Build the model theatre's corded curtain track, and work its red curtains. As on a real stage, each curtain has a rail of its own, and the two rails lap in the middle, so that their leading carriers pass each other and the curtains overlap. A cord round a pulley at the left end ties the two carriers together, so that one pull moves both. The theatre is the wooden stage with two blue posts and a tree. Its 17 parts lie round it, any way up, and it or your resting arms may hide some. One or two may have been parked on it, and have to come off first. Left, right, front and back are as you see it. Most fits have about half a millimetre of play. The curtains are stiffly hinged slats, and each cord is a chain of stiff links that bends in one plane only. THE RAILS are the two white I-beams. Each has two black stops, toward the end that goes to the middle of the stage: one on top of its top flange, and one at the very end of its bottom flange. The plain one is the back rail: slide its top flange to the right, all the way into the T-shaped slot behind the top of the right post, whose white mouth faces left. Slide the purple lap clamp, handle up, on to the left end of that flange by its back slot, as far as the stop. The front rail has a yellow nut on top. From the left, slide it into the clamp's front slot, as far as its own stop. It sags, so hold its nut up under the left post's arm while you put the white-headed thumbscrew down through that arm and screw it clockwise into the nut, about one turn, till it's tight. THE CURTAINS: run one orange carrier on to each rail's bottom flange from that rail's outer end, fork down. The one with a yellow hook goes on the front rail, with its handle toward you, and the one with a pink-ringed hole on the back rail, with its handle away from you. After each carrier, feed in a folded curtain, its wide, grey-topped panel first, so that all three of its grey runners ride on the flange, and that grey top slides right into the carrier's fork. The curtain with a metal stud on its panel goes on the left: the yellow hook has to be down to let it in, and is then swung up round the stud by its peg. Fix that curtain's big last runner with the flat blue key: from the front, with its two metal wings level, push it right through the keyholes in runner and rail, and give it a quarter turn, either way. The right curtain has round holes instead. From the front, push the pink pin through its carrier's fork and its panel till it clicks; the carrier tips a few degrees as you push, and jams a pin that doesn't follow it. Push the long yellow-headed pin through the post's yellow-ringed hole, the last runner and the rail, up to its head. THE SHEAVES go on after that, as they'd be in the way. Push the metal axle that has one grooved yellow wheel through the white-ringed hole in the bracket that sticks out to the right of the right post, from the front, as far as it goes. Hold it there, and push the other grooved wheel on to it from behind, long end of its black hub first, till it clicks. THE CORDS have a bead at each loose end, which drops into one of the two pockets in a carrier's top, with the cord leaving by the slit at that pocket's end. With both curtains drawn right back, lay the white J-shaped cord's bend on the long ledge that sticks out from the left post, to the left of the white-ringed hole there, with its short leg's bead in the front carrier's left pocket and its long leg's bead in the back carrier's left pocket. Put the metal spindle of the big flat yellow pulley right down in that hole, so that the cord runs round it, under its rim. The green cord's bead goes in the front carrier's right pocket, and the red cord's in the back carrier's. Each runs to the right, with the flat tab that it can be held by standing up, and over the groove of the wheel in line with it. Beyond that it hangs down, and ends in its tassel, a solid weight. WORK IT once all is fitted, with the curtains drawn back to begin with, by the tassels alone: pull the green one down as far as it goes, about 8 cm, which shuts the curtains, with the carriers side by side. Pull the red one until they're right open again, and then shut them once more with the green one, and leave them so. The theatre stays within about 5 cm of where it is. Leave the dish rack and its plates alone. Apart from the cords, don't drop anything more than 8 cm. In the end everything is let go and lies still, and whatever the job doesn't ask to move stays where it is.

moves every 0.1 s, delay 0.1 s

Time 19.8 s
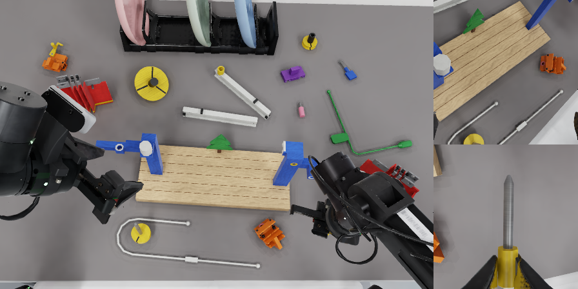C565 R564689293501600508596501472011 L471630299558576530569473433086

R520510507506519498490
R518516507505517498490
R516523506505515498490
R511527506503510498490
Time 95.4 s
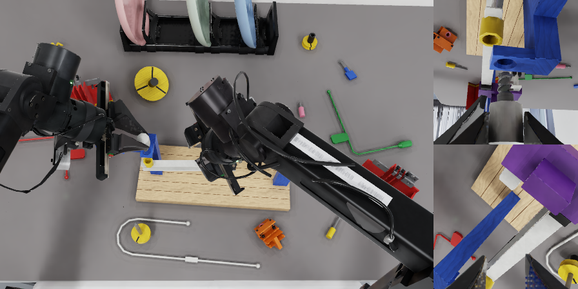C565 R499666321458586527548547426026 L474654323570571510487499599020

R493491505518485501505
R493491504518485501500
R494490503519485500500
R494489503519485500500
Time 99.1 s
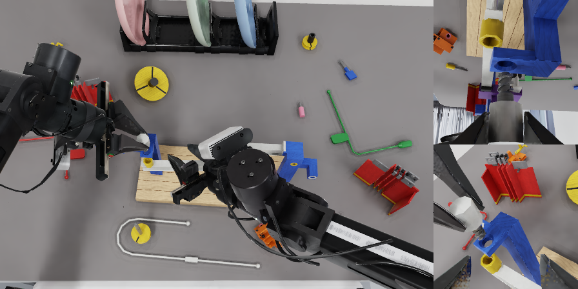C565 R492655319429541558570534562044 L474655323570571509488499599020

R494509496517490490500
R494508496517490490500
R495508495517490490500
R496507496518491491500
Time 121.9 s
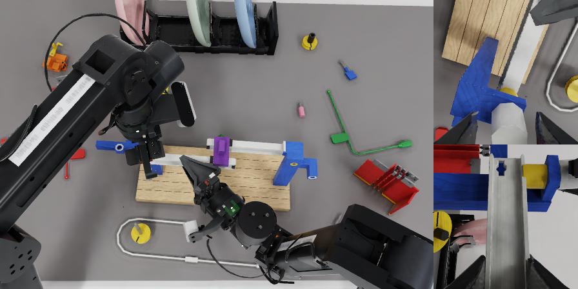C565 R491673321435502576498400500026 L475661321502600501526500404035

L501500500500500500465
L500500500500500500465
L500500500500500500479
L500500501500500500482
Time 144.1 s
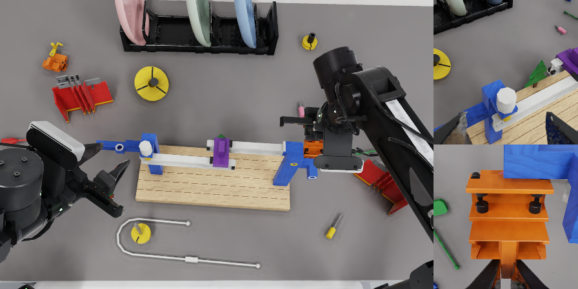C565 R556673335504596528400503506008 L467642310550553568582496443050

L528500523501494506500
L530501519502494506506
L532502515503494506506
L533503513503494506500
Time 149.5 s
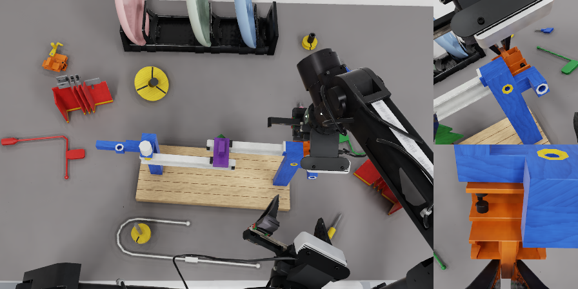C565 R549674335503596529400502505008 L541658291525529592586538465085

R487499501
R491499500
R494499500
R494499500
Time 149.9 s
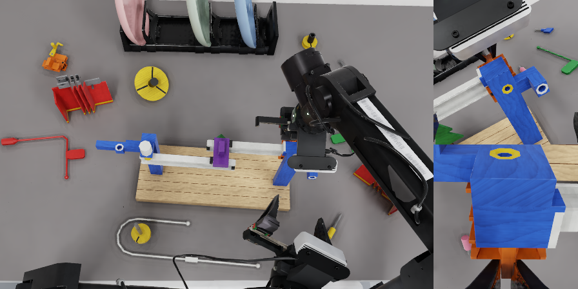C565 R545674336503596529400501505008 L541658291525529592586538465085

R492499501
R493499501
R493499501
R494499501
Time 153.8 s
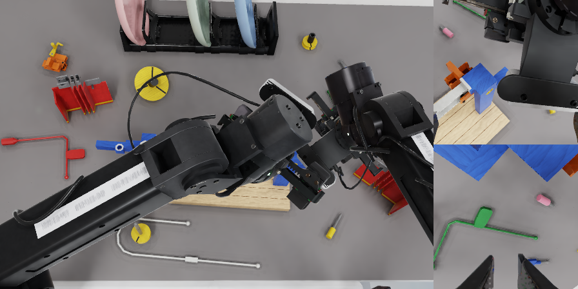C565 R561664331513592538440476576016 L533633307556573538566487426085

R516501497507521507500 L501495499
R516501496507521507500 L500497500
R515501496507521507500
R515501496507521507500
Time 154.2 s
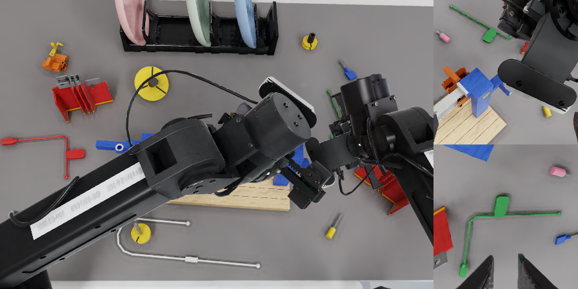C565 R568665329516590541464467587016 L534631307558572538565486425085

R515502496508521507500
R515502496508521507500
R515502495508521508500
R515502495509521508500
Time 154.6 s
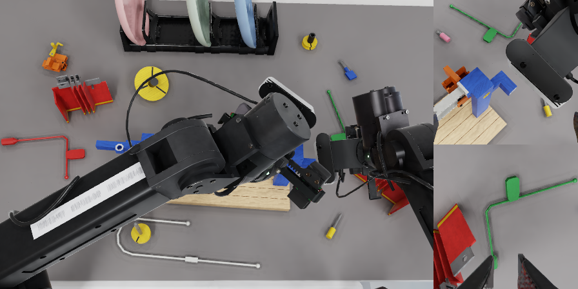C565 R574666327520588542490459591016 L533632307558572538565486425085

R514502495509521508500
R514502496509520507500
R514502495509520507500
R514502495510520508500
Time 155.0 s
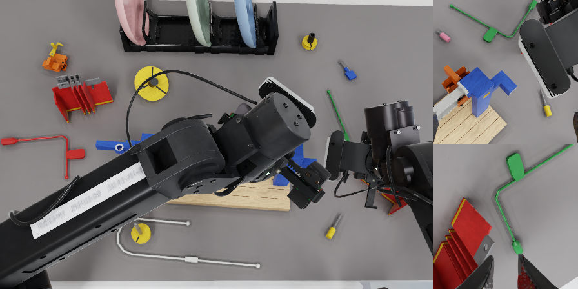C565 R579668324524586544516451586016 L533632307558572538565486425085

R509500498507513505500
R507500499507512505504
R508501498507512505500
R509501498507513505500
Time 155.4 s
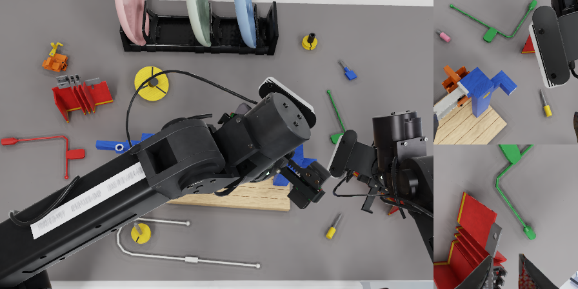C565 R583669322526585546535448578018 L533632307558572538565486425085

R505499501506508503500
R504499501505507503500
R505500499506508503500
R506500498506510503500
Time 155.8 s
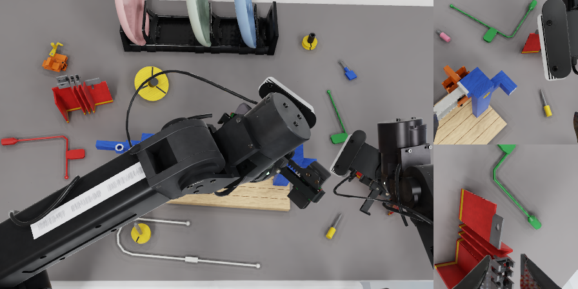C565 R586669321528584547545446571019 L533632307558572538565486425085

R507500499506510503500
R506499500506508503500
R503499501504504502500
R501497503503502501500
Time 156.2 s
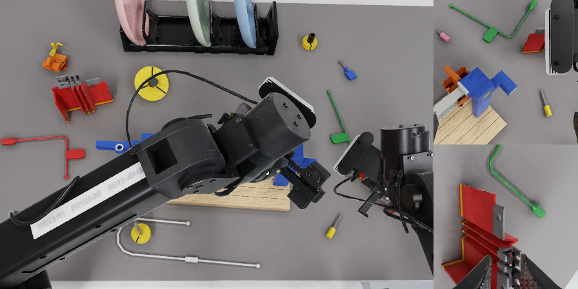C565 R588670319530583547553445564019 L533632307558572538565486425085

R500497503
R500497503
R500497503
R500498503
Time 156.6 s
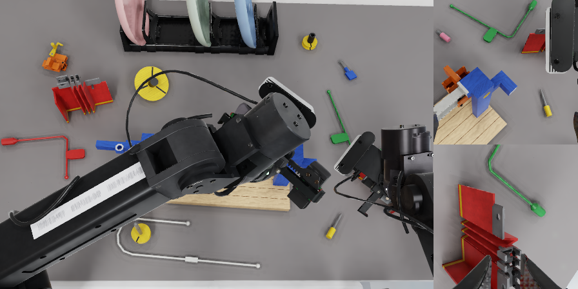C565 R588670319530583547554444563019 L533632307558572538565486425085

R500499502
hold
hold
hold
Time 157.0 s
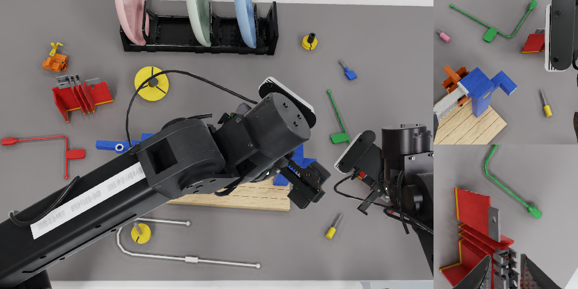C565 R588669320530582549555443562019 L533632307558572538565486425085

R505502496503507503500
R510505493506514505500
R512506491508518507500
R512506491509519507500
R512506491510519507500
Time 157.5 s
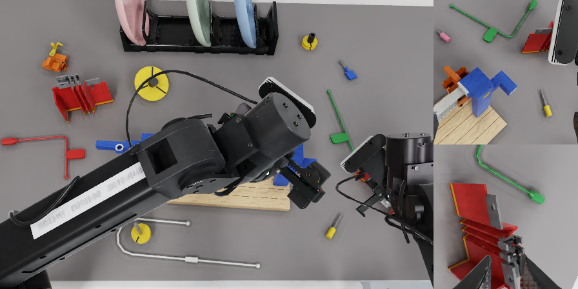C565 R592671317533581549567443548019 L533632307558572538565486425085

R513506491510519507500
R512505491510519508500
R512505492510519508500
R512506491511518507500
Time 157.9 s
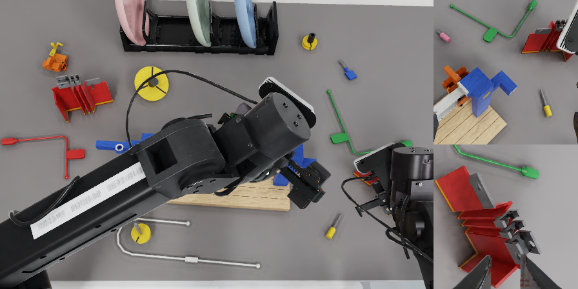C565 R597673313538578550581446523019 L533632307558572538565486425085

R511507491511518507500
R510506492511518507500
R510505493511517507500
R510504494511516506500
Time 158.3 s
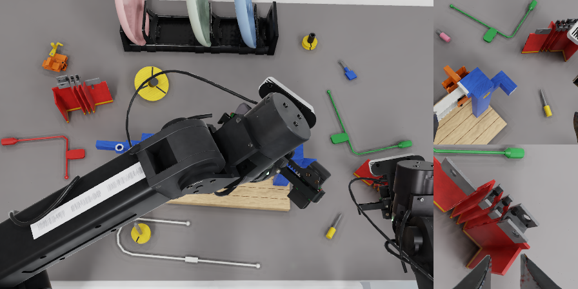C565 R601676309542575551588453497019 L533632307558572538565486425085

R509504496511514506500
R508503497511513506500
R507503498511512506500
R505503499511511505500
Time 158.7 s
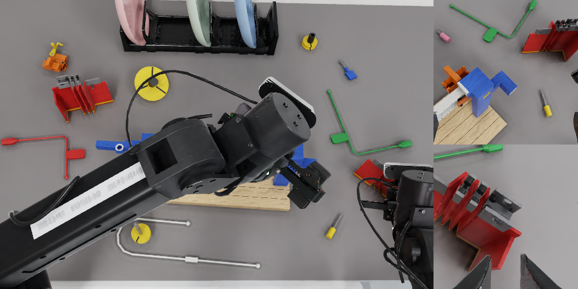C565 R605678307546572553589461476019 L533632307558572538565486425085

R505502499510510505500
R505501500510509504500
R505501501509508504500
R504501501509507503500
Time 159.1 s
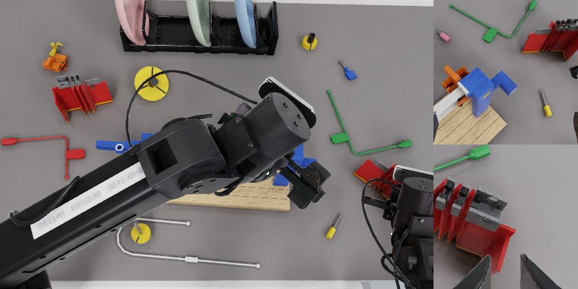C565 R607680306547568555587471461019 L533632307558572538565486425085

R504500501509507503500
R504500501508506503500
R504499501507506503500
R503499502506505502500
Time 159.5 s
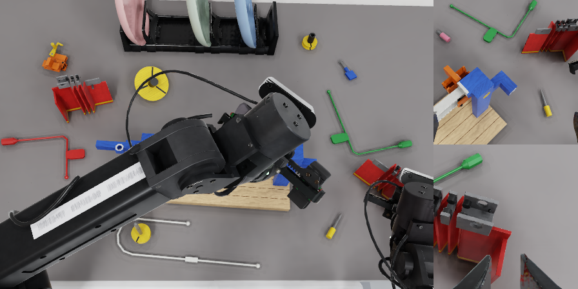C565 R608681306549565558585479452019 L533632307558572538565486425085

R503499502506505502500
R503499501506505502500
R503499501506504502500
R503500501506504501500
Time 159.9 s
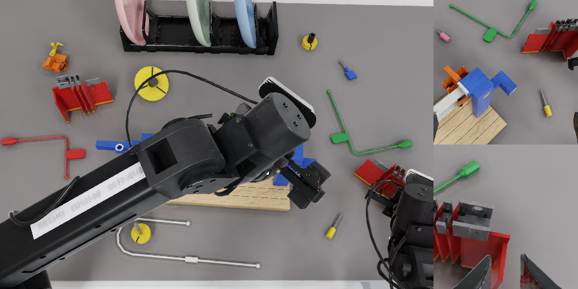C565 R608681307550563560583486446019 L533632307558572538565486425085

R503500502506504501500
R503499502506504501500
R503498502506504502500
R503498501506504502500
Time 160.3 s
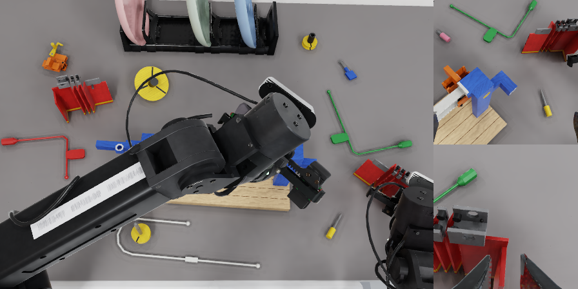C565 R609682307551560562580492441019 L533632307558572538565486425085

R502498501506503502500
R502499501506503502500
R502499502506503502500
R501499501504502501500
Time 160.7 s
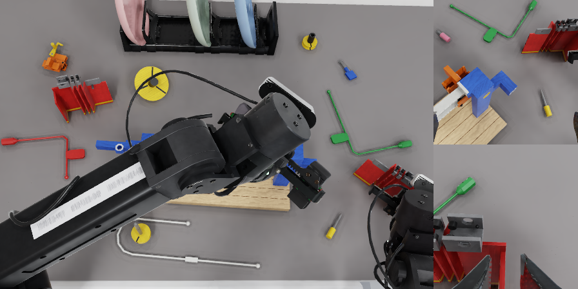C565 R610682307552557563578498437019 L533632307558572538565486425085

R501498501
hold
hold
hold
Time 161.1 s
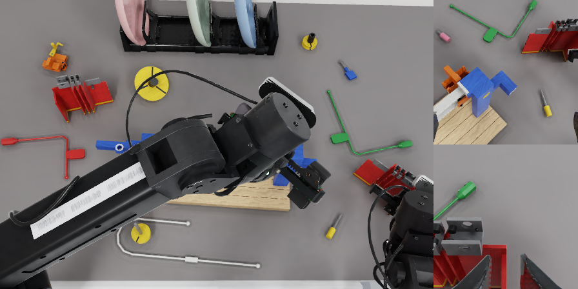C565 R610681307552556564577501436019 L533632307558572538565486425085

R500510500
R500520501
R500523501
R500518502
R500513502
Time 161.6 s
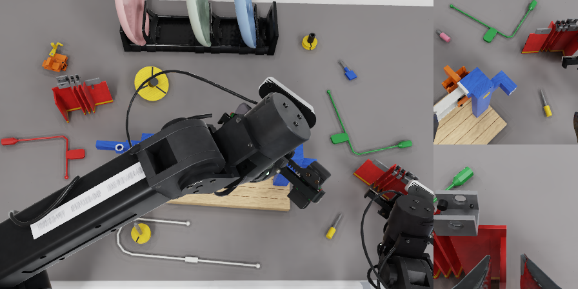C565 R610689307552557564577500436019 L533632307558572538565486425085

R501510501
R501508501
R501508501
R500505500
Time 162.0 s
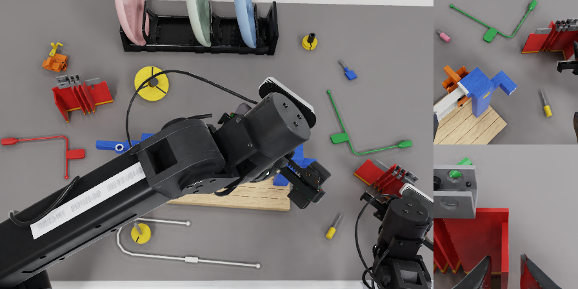C565 R610693307552556564577501436019 L533632307558572538565486425085

R500504500
R501506500
R501507500
R500506501
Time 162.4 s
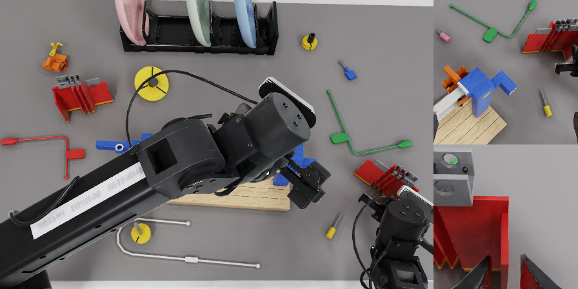C565 R610696307553556564577501436019 L533632307558572538565486425085

R500503501
hold
hold
hold
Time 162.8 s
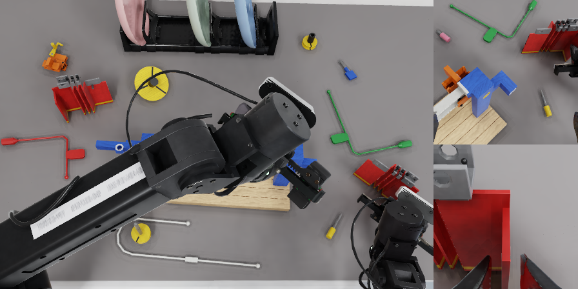C565 R610697308553556564577501436019 L533632307558572538565486425085

hold
R500500499500501500481
R500500500500501500481
R500500499499500500493
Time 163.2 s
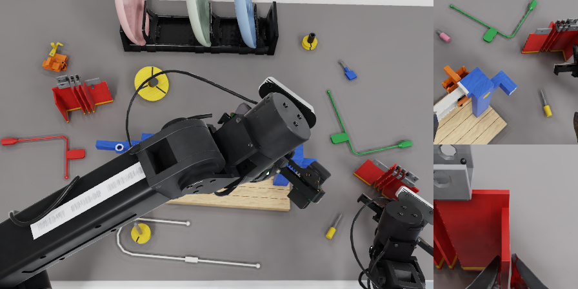C565 R610697307553556564577501436006 L533632307558572538565486425085

R500500500
hold
hold
hold
hold
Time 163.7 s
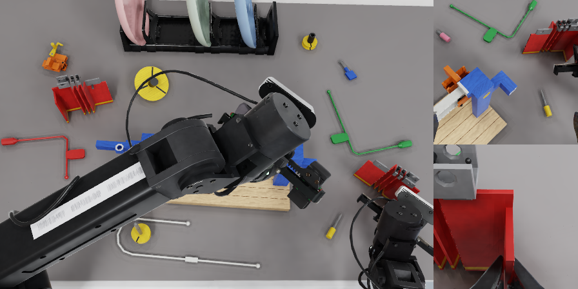C565 R610697307553556564577501436004 L533632307558572538565486425085

hold
hold
R500489500
R500478499
R501470499
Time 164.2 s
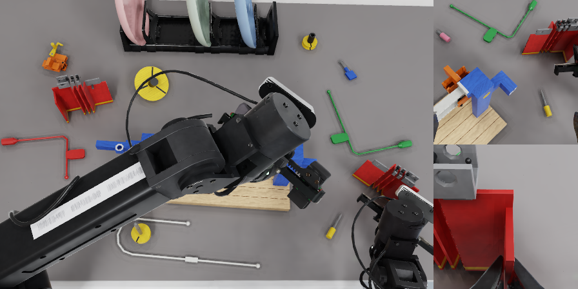C565 R609695307552557564577501437004 L533632307558572538565486425085

R502469499
R502481499
R502492499
R501498499
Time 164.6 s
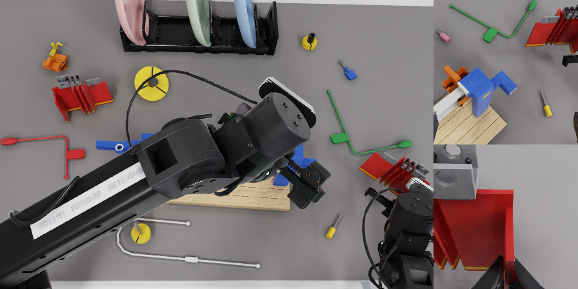C565 R610687307552557564577501437004 L533632307558572538565486425085

R502496501
R502496501
R502496501
R502496501
R502497501
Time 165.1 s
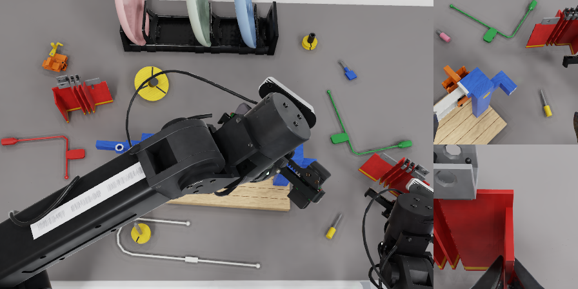C565 R610687307552557564577501437004 L533632307558572538565486425085

R501498501
hold
hold
hold
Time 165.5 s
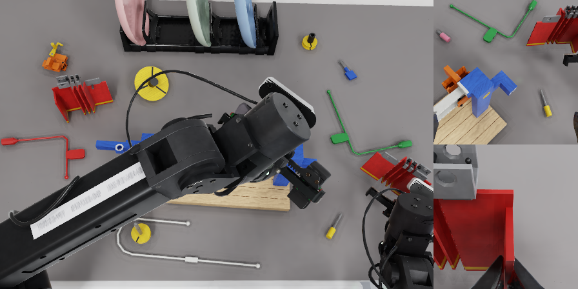C565 R610686307553556564577501436004 L533632307558572538565486425085

hold
R489500510500493500498
R478501520500485500498
R470500526500480501498
R468500526500478501498
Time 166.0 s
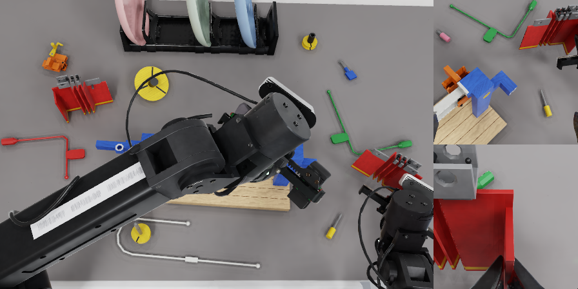C565 R605686312546557569583500444004 L533632307558572538565486425085

R466499524501478501498
R465499522501478501498
R469498518501481500498
R472498515501483500498
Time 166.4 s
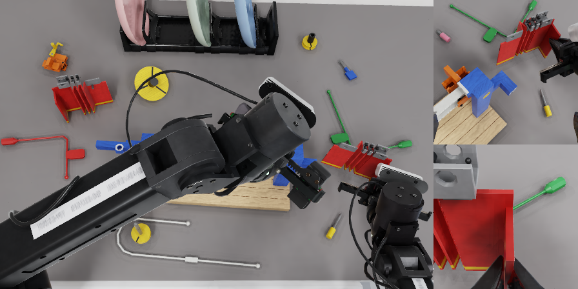C565 R594687320525557578595501468004 L533632307558572538565486425085

R478498511501487500498
R481499508501490500498
R483500505501491500498
R483500504501492501498
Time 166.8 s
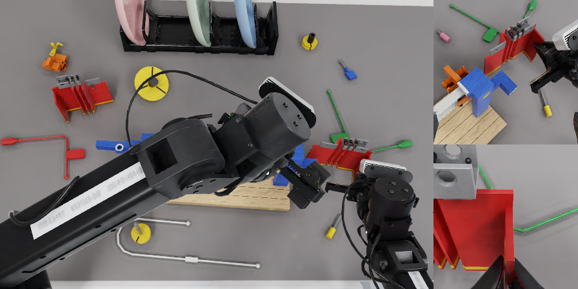C565 R586687324514556581599500483004 L533632307558572538565486425085

R482501503501492501498
R482503502500492500498
R484505497500494500498
R486508493499497501498
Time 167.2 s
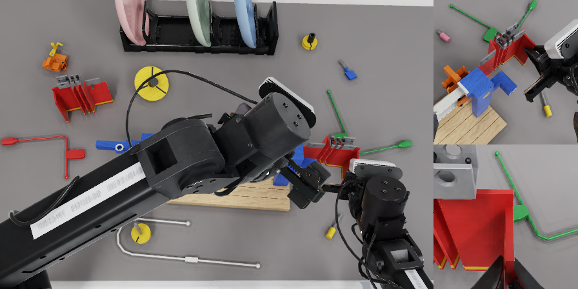C565 R580686326506555583600501492004 L533632307558572538565486425085

R490508493
R495507495
R497507494
R496506494
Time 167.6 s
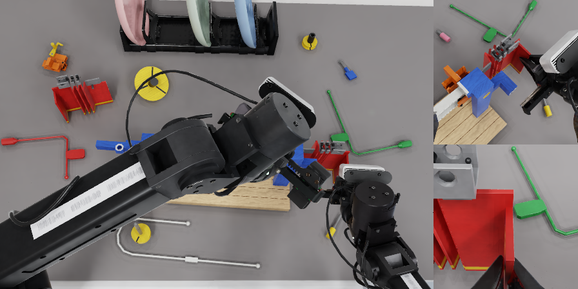C565 R576687324504555583600500495004 L533632307558572538565486425085

R495507493
R494508493
R495508493
R498506495
